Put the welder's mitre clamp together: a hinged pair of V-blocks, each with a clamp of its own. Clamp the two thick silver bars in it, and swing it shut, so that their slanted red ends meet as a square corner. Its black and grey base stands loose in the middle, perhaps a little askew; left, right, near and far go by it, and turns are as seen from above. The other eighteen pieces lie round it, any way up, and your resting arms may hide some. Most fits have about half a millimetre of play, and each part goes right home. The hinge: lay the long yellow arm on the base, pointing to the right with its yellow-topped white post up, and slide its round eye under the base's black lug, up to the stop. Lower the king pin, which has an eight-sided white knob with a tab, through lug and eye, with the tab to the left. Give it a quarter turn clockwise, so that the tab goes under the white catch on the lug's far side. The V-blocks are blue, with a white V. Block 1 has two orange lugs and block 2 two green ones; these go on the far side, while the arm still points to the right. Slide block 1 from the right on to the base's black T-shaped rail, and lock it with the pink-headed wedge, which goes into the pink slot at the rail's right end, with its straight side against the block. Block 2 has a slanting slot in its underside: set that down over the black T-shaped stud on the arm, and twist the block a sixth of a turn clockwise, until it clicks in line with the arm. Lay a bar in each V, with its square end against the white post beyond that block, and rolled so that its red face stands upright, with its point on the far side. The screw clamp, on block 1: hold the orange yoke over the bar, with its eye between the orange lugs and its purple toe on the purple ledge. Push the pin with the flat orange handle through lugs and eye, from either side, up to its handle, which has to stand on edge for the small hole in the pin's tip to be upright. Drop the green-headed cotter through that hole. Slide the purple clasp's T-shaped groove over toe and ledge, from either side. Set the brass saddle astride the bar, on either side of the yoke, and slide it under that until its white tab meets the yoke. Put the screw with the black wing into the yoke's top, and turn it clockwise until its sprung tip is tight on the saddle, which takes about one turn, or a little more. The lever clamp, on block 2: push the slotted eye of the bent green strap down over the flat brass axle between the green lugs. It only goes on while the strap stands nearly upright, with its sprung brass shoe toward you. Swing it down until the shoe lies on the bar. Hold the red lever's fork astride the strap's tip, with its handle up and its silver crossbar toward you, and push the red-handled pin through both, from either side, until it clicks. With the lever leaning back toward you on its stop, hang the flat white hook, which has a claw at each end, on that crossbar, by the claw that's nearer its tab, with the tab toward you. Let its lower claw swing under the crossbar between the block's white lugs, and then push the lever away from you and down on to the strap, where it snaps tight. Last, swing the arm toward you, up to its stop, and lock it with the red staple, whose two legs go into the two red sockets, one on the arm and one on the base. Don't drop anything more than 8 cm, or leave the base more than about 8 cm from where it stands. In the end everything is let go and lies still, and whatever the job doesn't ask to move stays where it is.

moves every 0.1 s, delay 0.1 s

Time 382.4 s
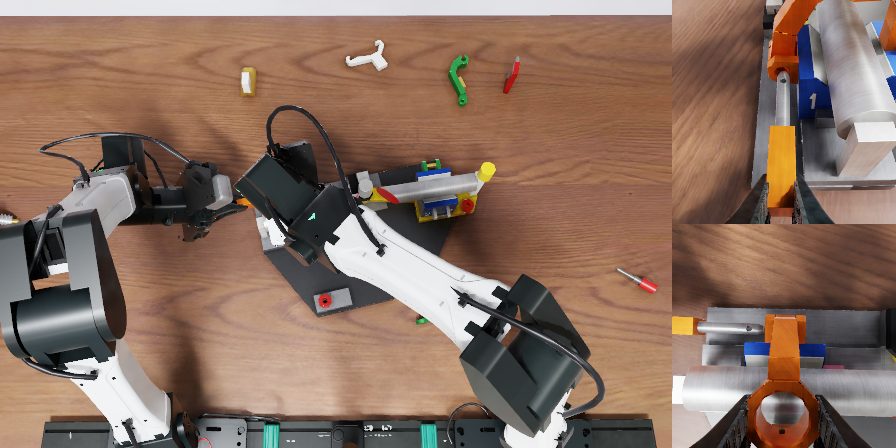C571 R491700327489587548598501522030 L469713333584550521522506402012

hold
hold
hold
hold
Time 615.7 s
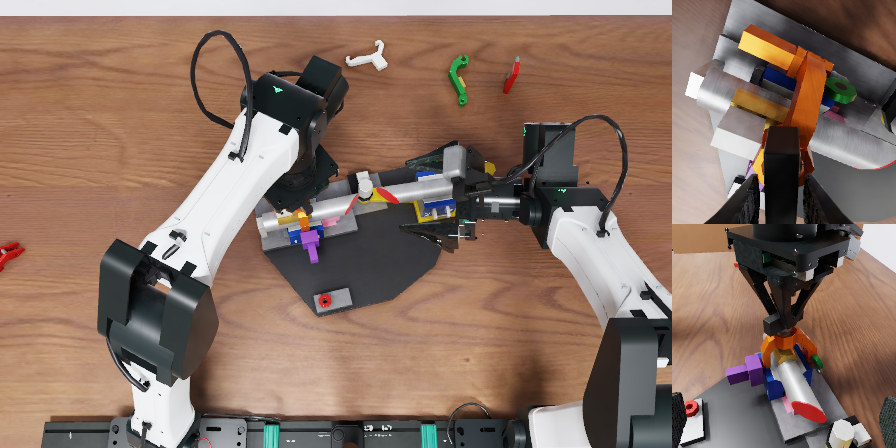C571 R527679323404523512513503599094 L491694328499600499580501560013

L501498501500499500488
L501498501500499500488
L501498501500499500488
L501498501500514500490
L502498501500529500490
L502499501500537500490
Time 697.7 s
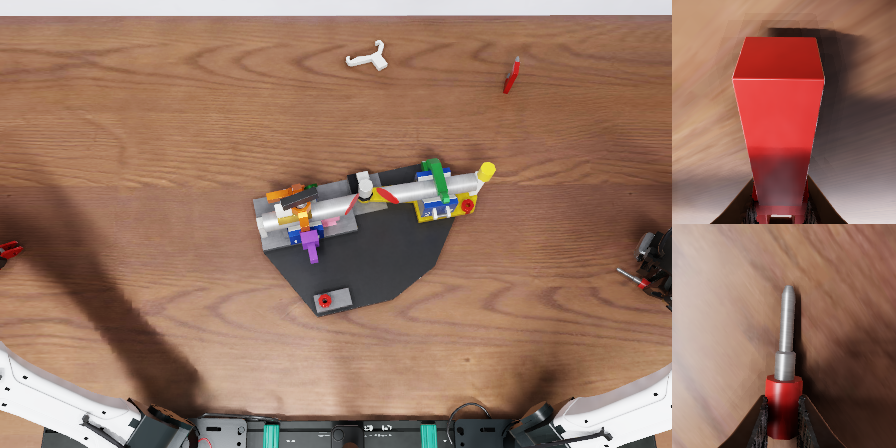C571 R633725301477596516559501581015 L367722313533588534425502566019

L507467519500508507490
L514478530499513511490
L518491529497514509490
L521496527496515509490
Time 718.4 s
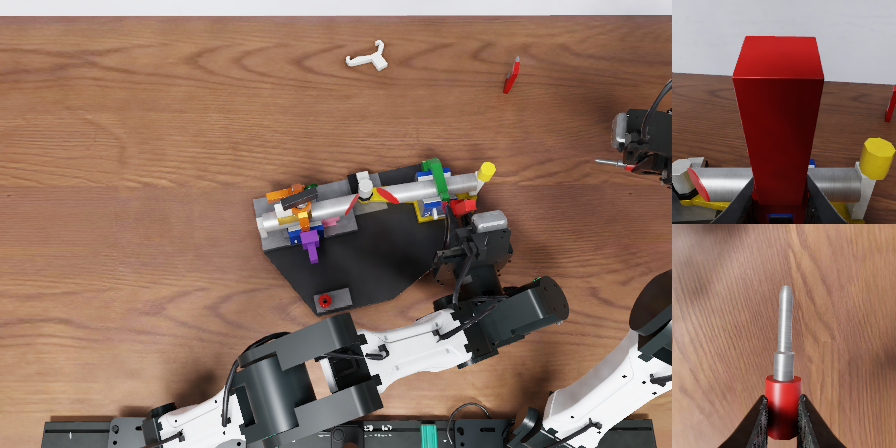C571 R611674334482596523519480596015 L548691324482513598598503517019

R470452492510491493490
R460477496504490499490
R456496500499489504490
R456508500496490507490
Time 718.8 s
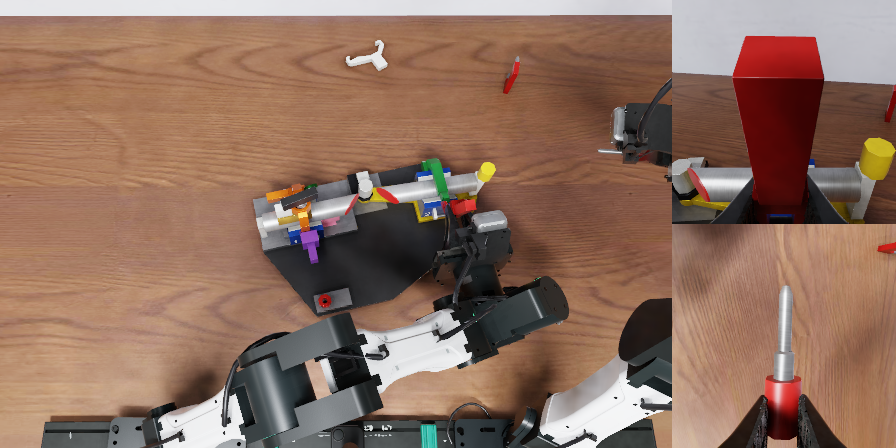C571 R602665332484595526510475596015 L548691324482513598598503517019

R457514500494491509490
R457519500493492510490
R459524502491492510490
R459529503489492511490
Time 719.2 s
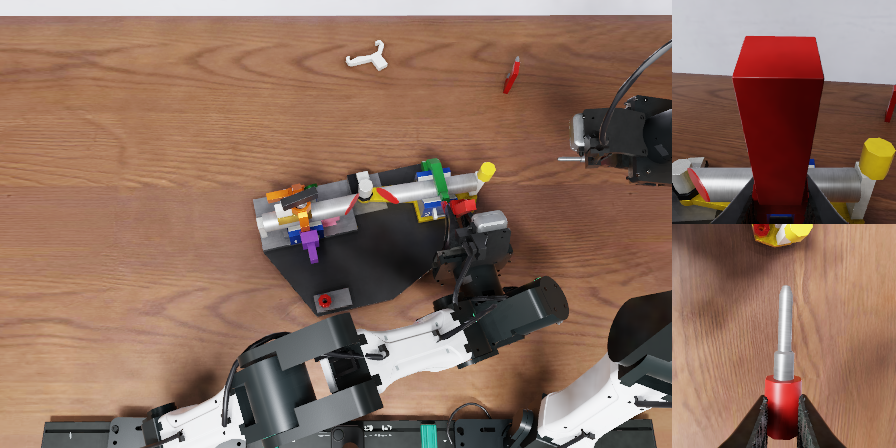C571 R590671332475595517503483599015 L548691324482513598598503517019

R461531504488492510490
R461532503489492509490
R461531502489492508490
R463529502490493508490
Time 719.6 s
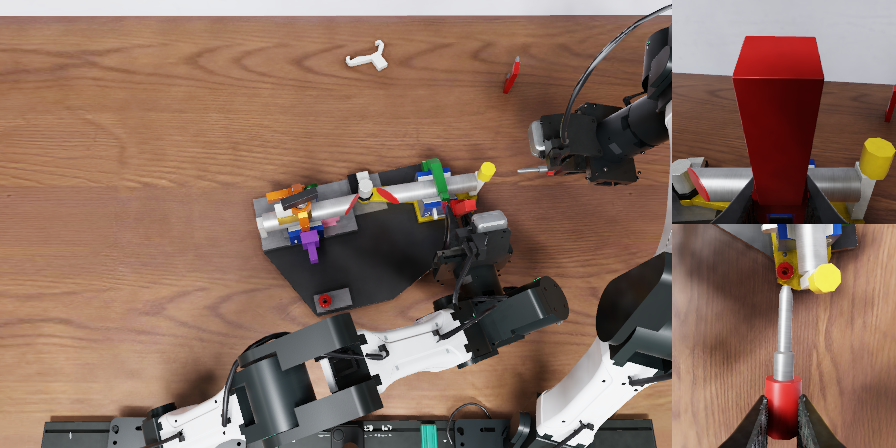C571 R580682333467594501494497600015 L548691324482513598598503517019

R473520502493495506490
R477517501494496505490
R479515502496496504490
R479516502496496504490
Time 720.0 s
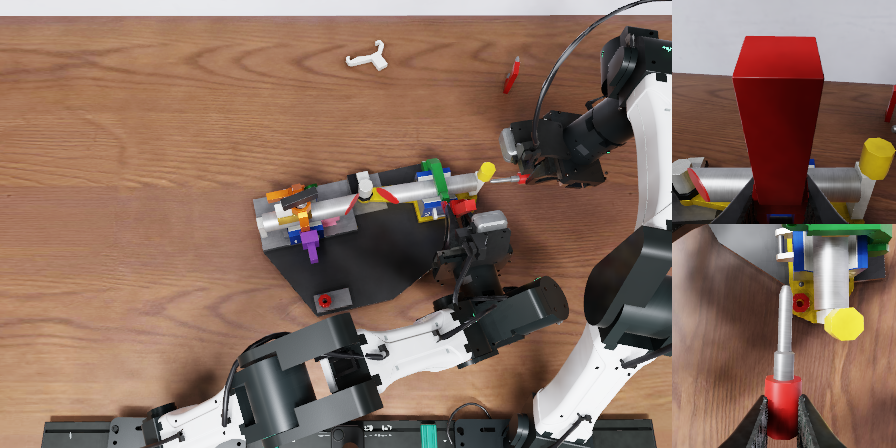C571 R574689334464593493489504599015 L548691324482513598598503517019

R480516501495496504490
R482513501496497504490
R485509501497498503490
R487507500498498503490
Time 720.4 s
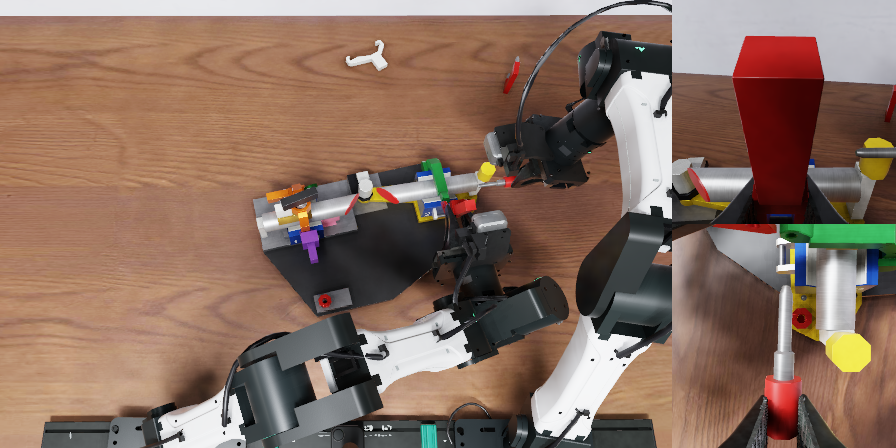C571 R571694334464592488487507599015 L548691324482513598598503517019

R489508500499499503490
R490510500499499503490
R489510500498499503490
R489509500498499503490
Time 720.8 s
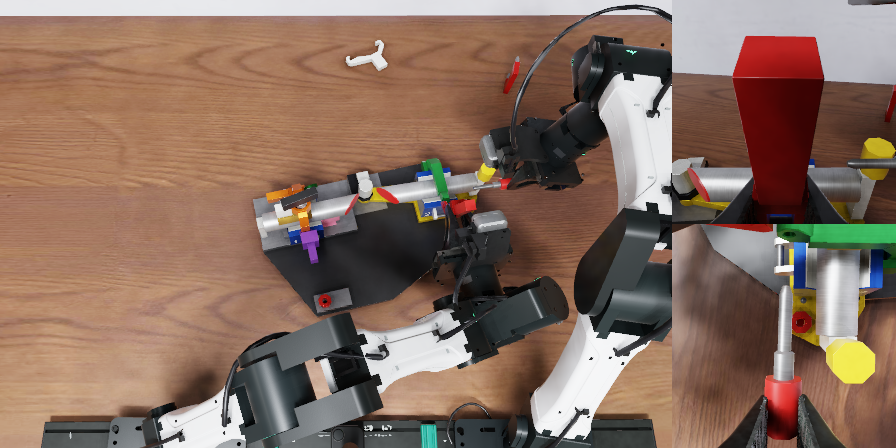C571 R570696335464592488486508599015 L548691324482513598598503517019

R489506500499499503490
R490504499499499503490
R491501499
R491500500
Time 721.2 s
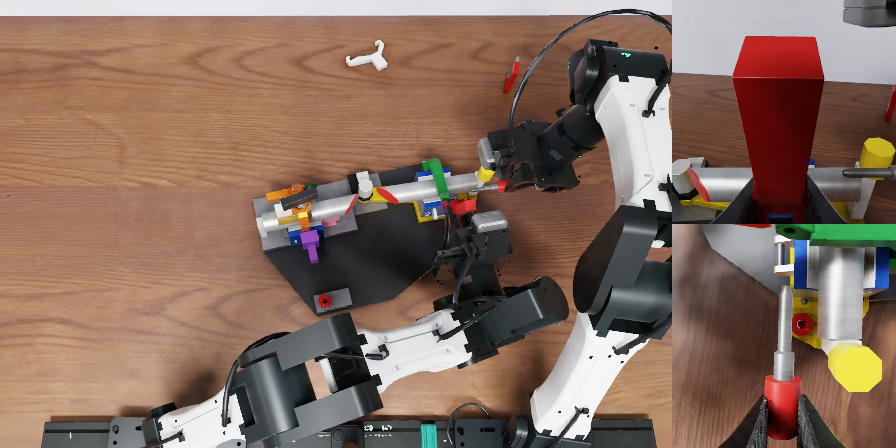C571 R570698334464592487486508599015 L548691324482513598598503517019

R491500500
R491500500
R491500500
R491500500
R491500500
R492500500
R494501500
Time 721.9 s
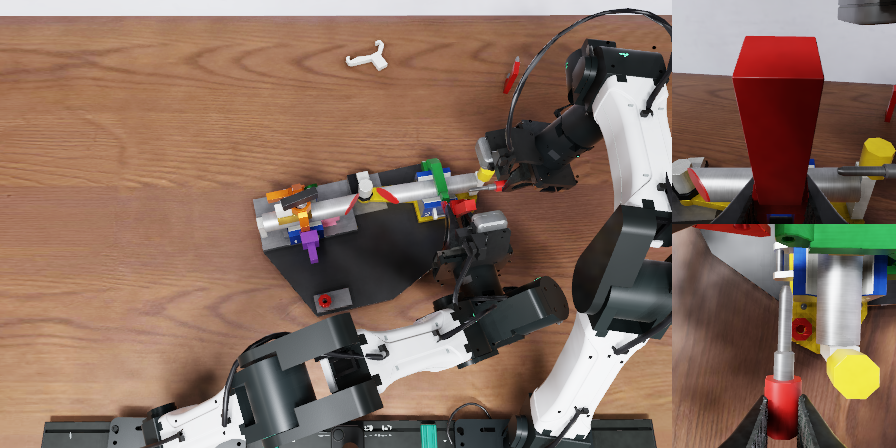C571 R568698335462592487485508599015 L548691324482513598598503517019

R497501500
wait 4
L500501500
L500502500
L500502501500500499490
L500503500
L500504501
L500504501
L500504501500501498490
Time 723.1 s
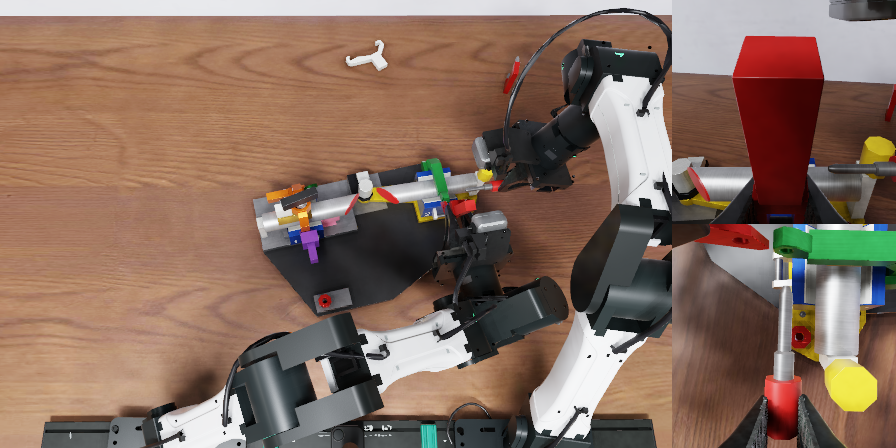C571 R568698335461591486485508598015 L548692324482513598598503517019

L500504501
L499506500
L498508500
L498509500
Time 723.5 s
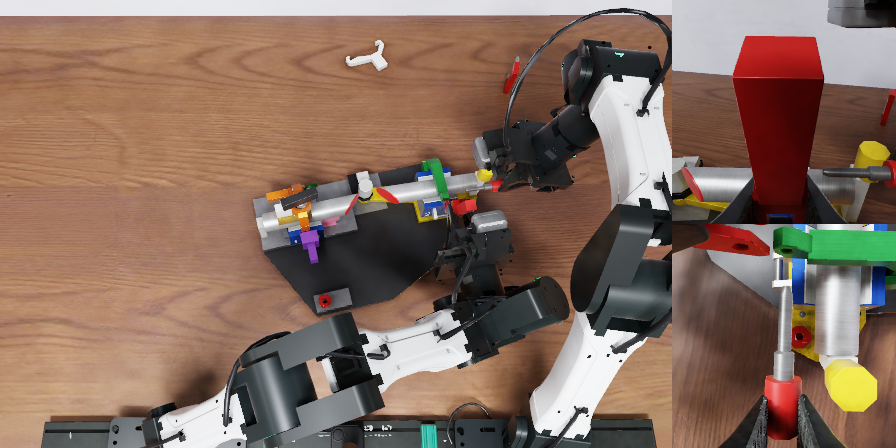C571 R568698335461591486485508598015 L549691324483512598598500517019

L498509500
L498510500
L498510500
L498510501
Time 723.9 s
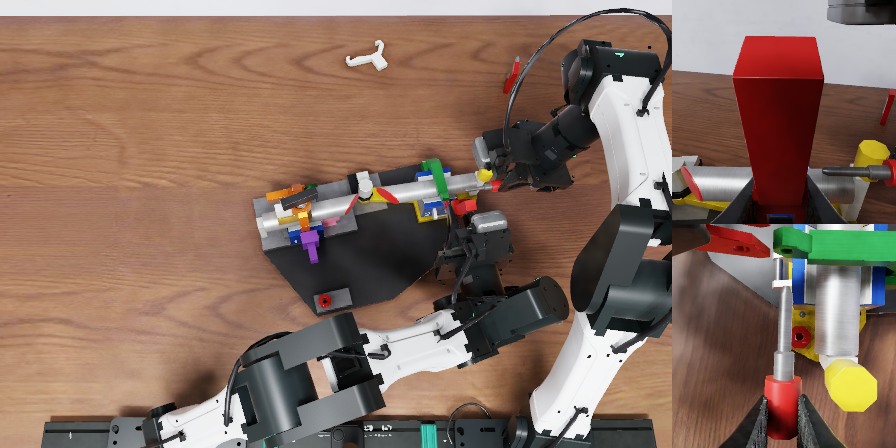C571 R568698335461591486485508598015 L549691325483512598598500517019

L497510501
L497510501
L497510501
L496511501
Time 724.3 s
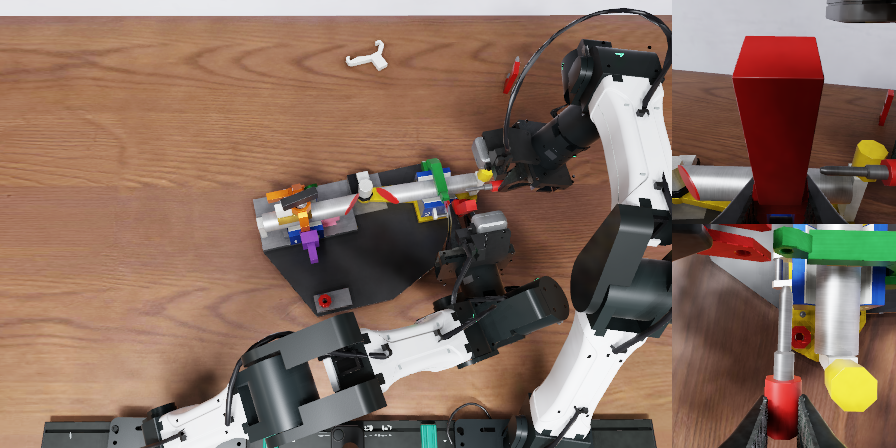C571 R568698335461591486485508598015 L549692325483512598598499517019

L496511501
L496510501
L496510501
L496510501
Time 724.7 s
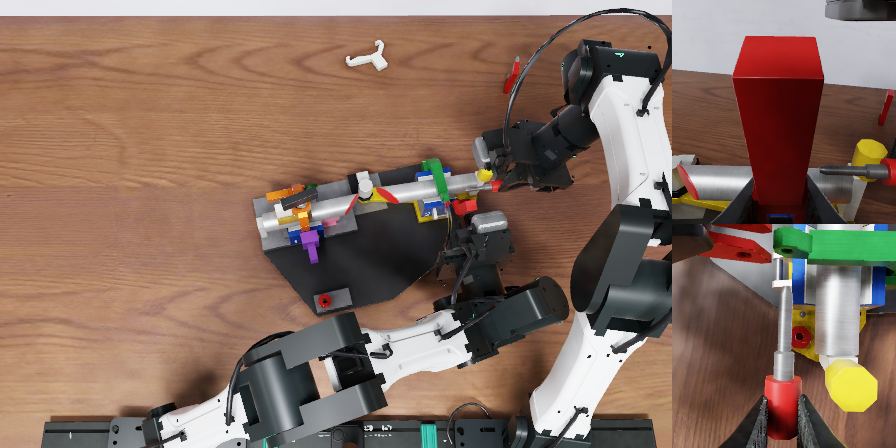C571 R568698335461591486485508598015 L549692325483512598599499517019

L496510501
L496510501
L496510501
L496509501
L498506501
L499503501
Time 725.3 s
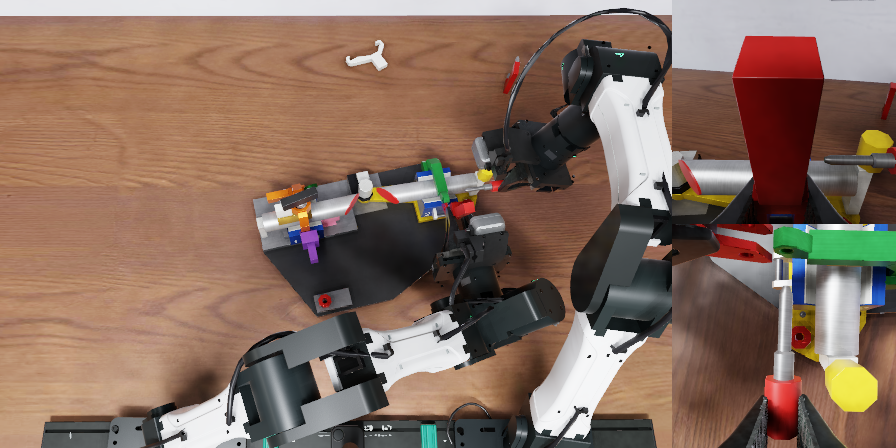C571 R568698335461591486485508598015 L549694324484513598599501516019

hold
hold
hold
hold
hold
